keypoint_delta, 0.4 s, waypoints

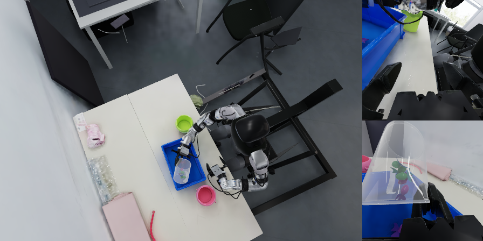R -29 1306 129, -39 5 -92, -89 -29 36, 6. L 205 1345 155, -31 40 86, 84 -30 44, 83. Camera 1427, 0 95 30, 100 0 0

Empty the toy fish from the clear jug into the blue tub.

R502492495495485502506490498 L500500500
